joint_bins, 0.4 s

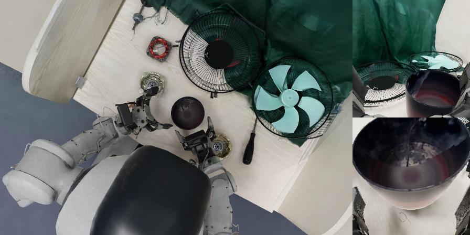R joints -116 -73 73 -111 -95 -26 0, 279 -24 79, 62 73 -30, 76 -65 0, 119. L joints 109 -72 -66 -91 91 -13 57, 283 79 192, 69 -60 42, -67 -75 3, 120. Camera 218 6 1387, 4 2 -100, 45 -89 0

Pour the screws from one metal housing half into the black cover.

105 140 141 99 139 126 133 255 128 128 128 128 128 128 128 255
